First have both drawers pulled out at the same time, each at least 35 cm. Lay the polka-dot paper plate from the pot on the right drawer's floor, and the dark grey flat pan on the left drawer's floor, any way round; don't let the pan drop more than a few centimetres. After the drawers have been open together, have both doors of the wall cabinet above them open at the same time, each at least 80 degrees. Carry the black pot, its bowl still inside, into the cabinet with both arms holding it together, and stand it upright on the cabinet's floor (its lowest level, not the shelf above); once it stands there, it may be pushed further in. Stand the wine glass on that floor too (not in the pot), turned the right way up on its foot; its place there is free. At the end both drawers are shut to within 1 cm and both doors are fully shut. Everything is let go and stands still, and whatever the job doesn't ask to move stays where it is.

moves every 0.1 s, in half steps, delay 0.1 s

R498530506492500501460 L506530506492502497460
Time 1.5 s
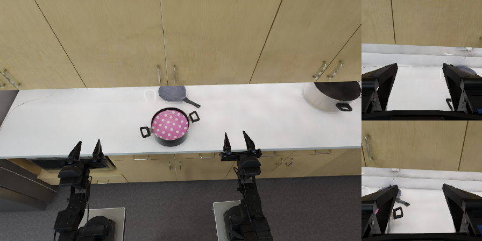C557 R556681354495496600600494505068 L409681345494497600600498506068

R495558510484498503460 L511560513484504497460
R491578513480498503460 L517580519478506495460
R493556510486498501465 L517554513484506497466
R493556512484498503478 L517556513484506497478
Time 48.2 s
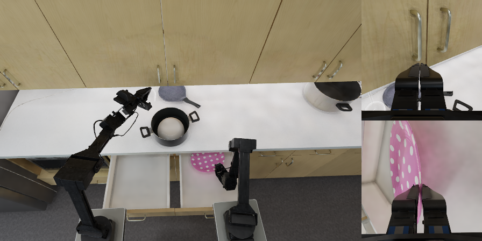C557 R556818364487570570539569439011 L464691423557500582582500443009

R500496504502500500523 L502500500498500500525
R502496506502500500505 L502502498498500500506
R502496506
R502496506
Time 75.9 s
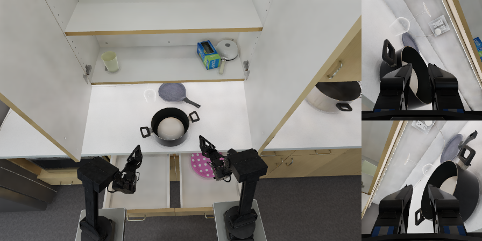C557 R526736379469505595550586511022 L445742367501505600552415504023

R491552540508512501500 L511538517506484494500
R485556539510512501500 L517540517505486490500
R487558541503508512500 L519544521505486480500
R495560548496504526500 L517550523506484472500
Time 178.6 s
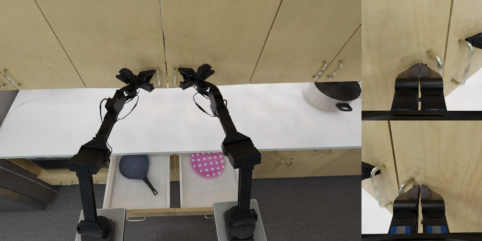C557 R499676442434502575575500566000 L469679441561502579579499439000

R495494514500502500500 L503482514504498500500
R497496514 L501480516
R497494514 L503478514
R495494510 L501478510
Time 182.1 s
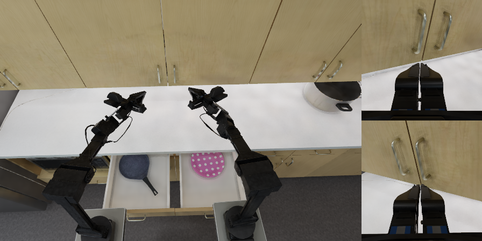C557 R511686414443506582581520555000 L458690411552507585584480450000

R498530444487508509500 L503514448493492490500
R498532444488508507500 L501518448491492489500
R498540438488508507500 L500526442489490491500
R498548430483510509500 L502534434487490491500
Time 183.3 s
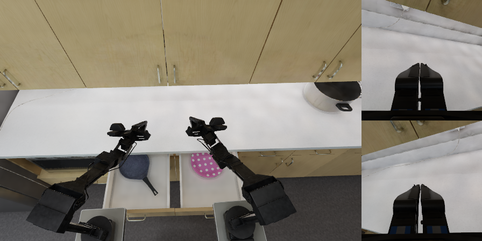C557 R513707386456522587585543532000 L458711383537524590588459475000

R498544444486504501500 L505530450488496499500
R498544444486504499500 L505534450488496499500
R500552438484504499500 L501538446486496501500
R498558430480504499500 L504548436484496501500
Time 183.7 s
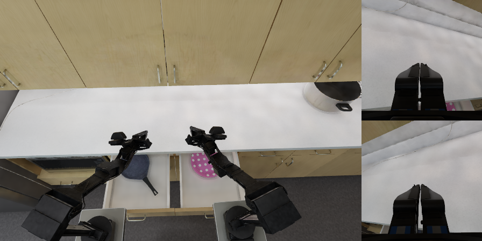C557 R513715377460529587586546524000 L459718373533532588588457482000

R498546444484502499500 L505532452488498499500
R500548444484500497500 L505536452488498501500
R500552438482500495500 L501542446486498503500
R500562430478500495500 L504550436482498505500
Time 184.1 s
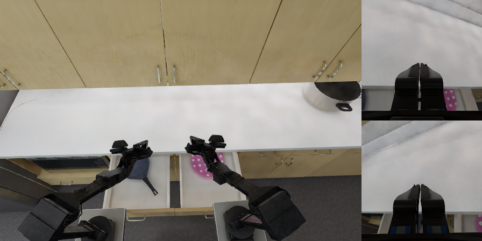C557 R513722368463538585586548517000 L459726363531541586589456489000

R498550444484500497500 L505536452486500503500
R502550444484500495500 L503538450486500503500
R504554438480500493500 L501544446484500505500
R500560430478498493500 L504552436482500507500
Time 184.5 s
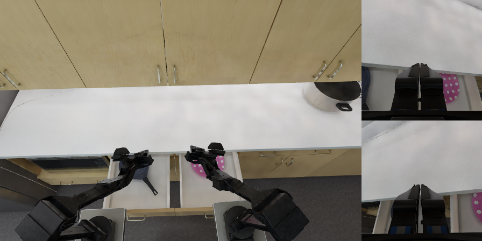C557 R513730359465547581587548510000 L459733354529550581590457495000

R502550444482498495500 L503540450486500507500
R502552442482496493500 L503540450484502507500
R506556436481496491500 L501546446482502507500
R503564428477496488500 L502552436479502509500
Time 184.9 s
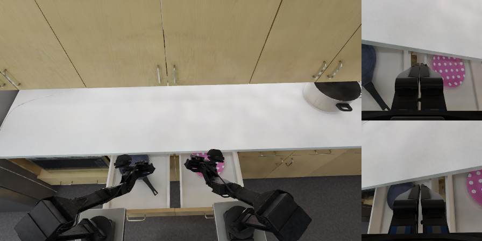C557 R513738349466557575588547505000 L460741344527560575591459500000

R504550442483496491500 L501542450484502507500
R504552442481494489500 L501544450481504509500
R506558436479494487500 L498552444479504511500
R507566426475494484500 L500560434477504515500
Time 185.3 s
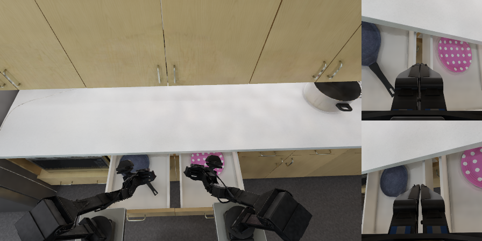C557 R513746339468567567590543500000 L460749334524570567593464504000

R508554440481494487500 L501550446481504513500
R510556441479494485500 L499548448481504513500
R512562435477492483500 L496554442477504515500
R511568425475492480500 L494562432475506516500
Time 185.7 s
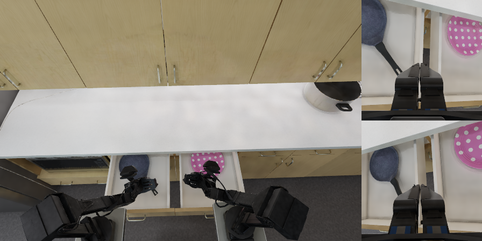C557 R513753331470575559592538498000 L460756326521578558595470506000

R512552443481492483500 L497546450481506513500
R514552445481492481500 L495548450481506515500
R516558439479492479500 L494554443479506519500
R513562429477490479500 L496560434477506521500
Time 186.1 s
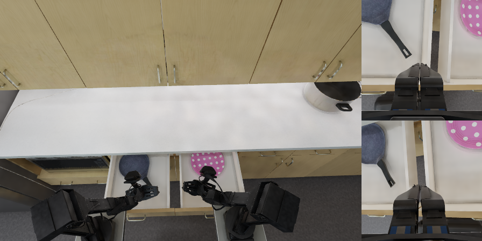C557 R514762320477585547596528496000 L460765314515588546598480507000

R511546449483492483500 L499540454485504513500
R513544451485492481500 L501540456485504513500
R512548445483492479500 L501546450483506517500
R508556432479488477500 L502556438479508521500
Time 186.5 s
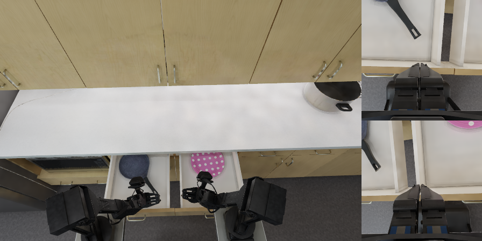C557 R514770311484591537598518497000 L460773305507593535599490506000

R509540452485492483500 L503538458485506515500
R511542453487492481500 L500540462487504513500
R514552445485492477500 L499548458489504513500
R512562435484488473500 L501556450487508515500
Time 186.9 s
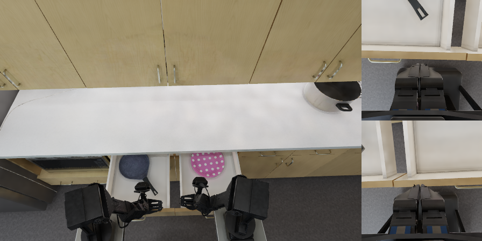C557 R515776304492595530600509498000 L460779299501596528600497505000

R514564441487486477500 L501562452487510511500
R513562447491486483500 L501566460488508505500
R514542465495486490500 L500546476492508501500
R514536475494488494500 L497542480490508501500
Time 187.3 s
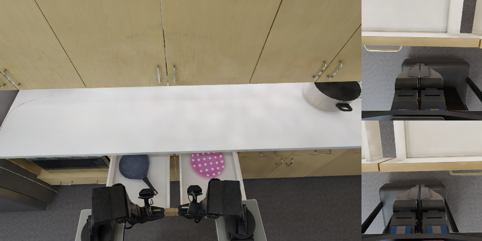C557 R514786295498597523600501503000 L461789292499598521600500503000

R515536481492492495500 L497542480490504501500
R515536481492492495500 L497542482488502503500
R517528483494490494500 L495532486490502503500
R517524487494492494500 L494518494494502502500
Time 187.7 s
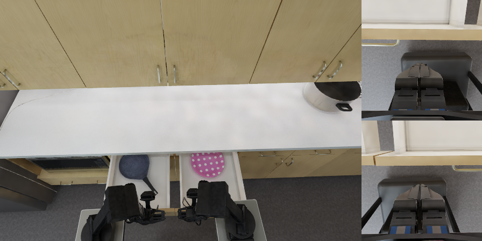C557 R514791293498598520600502503000 L461795289499599515600501503000

R517522487492496495500 L492510499
R519522487492498495500 L492506501
R519520489492498495500 L492504501
R519518489494496494500 L492504501
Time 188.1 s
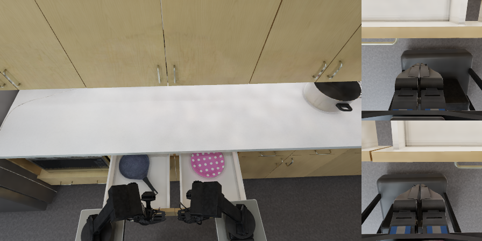C557 R514795291497599516600502503000 L461796288499599514600500502000

R519518491494498494500 L492504501
R521518491494500494500 L494502500
R518512493494498496500 L496500500
R520506495496498496500 L496502500
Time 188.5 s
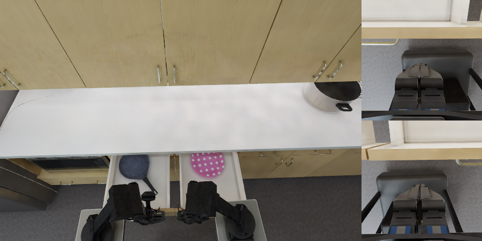C557 R514797290498599514600502502000 L461796288499599514600501502000

R520502497
R520502497498498494500
R520502497
R520502497
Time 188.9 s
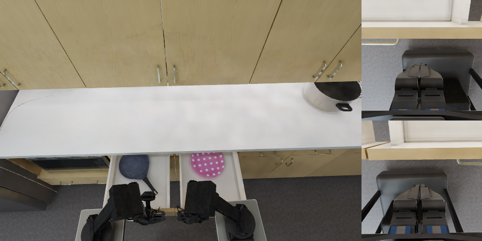C557 R514797290498599513600501503000 L461796288499599514600501502000

R516500497
R514500497
R512500497
R508500499
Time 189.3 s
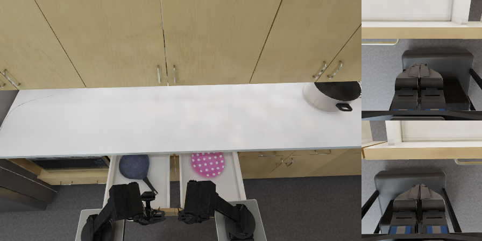C557 R515797289499599513600500503000 L461796288499599514600501502000

R508500499
hold
hold
hold
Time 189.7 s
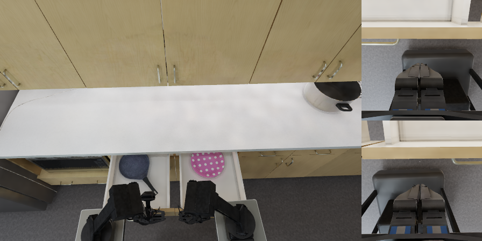C557 R516798289500599513600499503000 L461796289499599514600501502000

hold
R498528500496500502500
R500556500492500501500
R495572514492496501500
R488576527494494502500
R486554525
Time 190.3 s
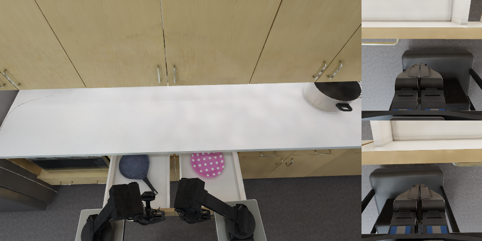C557 R517808291501600508600499503000 L461796289499599514600501502000

R487530543504498502500
R486512563510498503500
R487506581516502503500 L500504500
R488504593522508505500 L500510498
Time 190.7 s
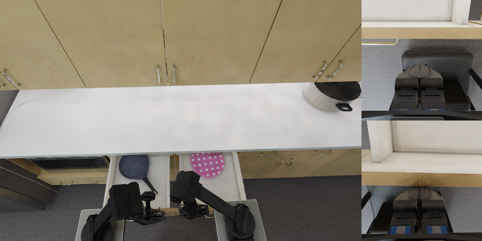C557 R517812299501599511600498507000 L460796288499599514600501503000

R489504585522508505500 L500512500
R489504585524506506500 L502524500496502500500
R486502589526504504500 L504536500494502500500
R486502597528504504500 L506544502494502500500
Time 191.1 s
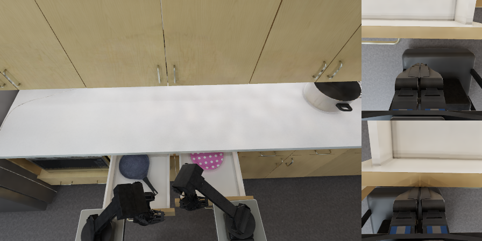C557 R517813312501597524600498506000 L460800288498599512600502504000

R487500575520506505500 L506532504
R487500577520506505500 L505530512
R487500585524504506500 L507534522
R486498599528504506500 L506540528
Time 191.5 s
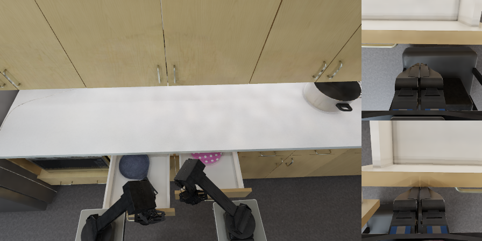C557 R517813323500594534600497506000 L460807289498599510600502503000

R487496581522504505500 L505528522
R485496583522504505500 L504516530
R486496587524502504500 L507506543504500498500
R484496601528504506500 L503504552506500498500
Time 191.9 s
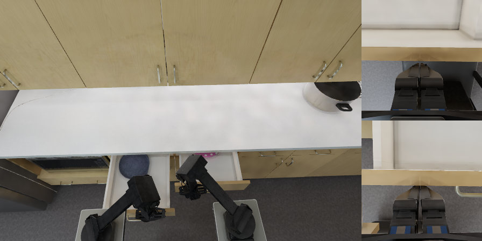C557 R516814335500590544600497506000 L460811294498599511600502501000

R487494583522506505500 L505502540506498498500
R487492585524504506500 L503502554512496499500
R486492593526502506500 L506502567518496497500
R487494603528502506500 L507500579522496497500
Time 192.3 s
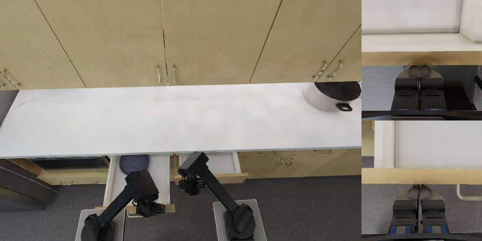C557 R516814347500584554600497505000 L459811301497599516600503500000

R487490585524504506500 L504500562516496497500
R488490587524504506500 L506500568518496497500
R486490593526502506500 L505500578522498499500
R485490605530500506500 L504500594526496498500
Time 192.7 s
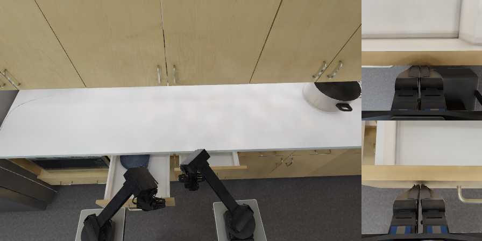C557 R515815358499578563600497504000 L459812311497597526600503501000

R488486587524502506500 L505498578520496497500
R488484587524502506500 L505498578520496497500
R486486593526500504500 L505498582522498497500
R487484607530502504500 L504498594526500498500
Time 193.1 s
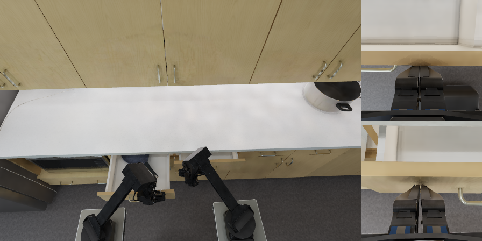C557 R515816372499569572600497504000 L459813325497593538600503502000

R488482587524502506500 L503496578520498497500
R492482570518502505500 L505494580522498497500
R488484559514500505500 L505496586524498500500
R488488559512502505500 L506494599526498498500
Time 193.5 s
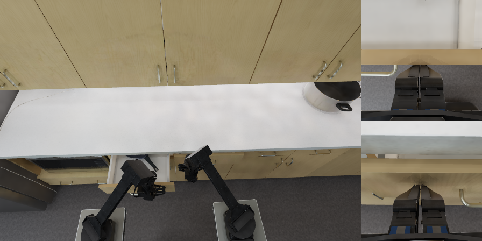C557 R515817380498565576600498504000 L459813336497588548600503502000

R491486550510502505500 L505492580522498497500
R491484552510502505500 L503490584522498497500
R491486554510500503500 L504492588524500498500
R490486559510500503500 L504492598528500498500
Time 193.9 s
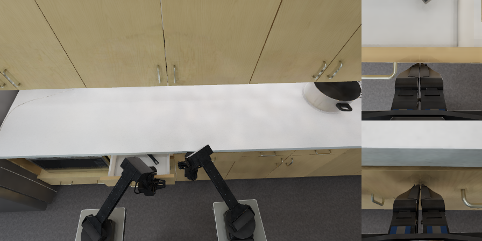C557 R514817384498563577600497504000 L458814346497583555600502502000

R493482554510502505500 L505490582522498497500
R491480542510502505500 L505488584522498497500
R492480532508502505500 L504490590524500500500
R492480528508502505500 L505488603528500500500
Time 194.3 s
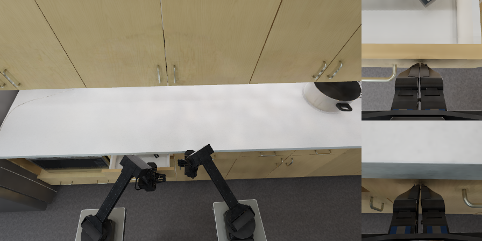C557 R514818387498563578600498504000 L458815358497577564600502503000

R492480528508502505500 L503486584524498498500
R492480528508502505500 L502484588524498498500
R492480524506502502500 L504486588524500498500
R495484518 L504484592526500498500
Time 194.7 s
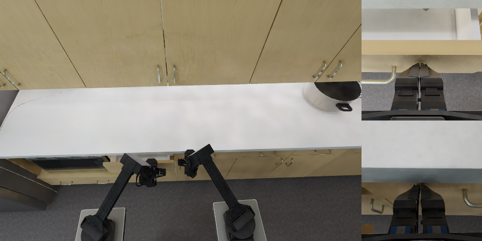C557 R514817389498562579600498503000 L458816370496569572600502503000

R495486514 L503482582522500497500
R495488510 L503482572518500499500
R495488508 L502484564514500499500
R495488508 L502484560512500499500
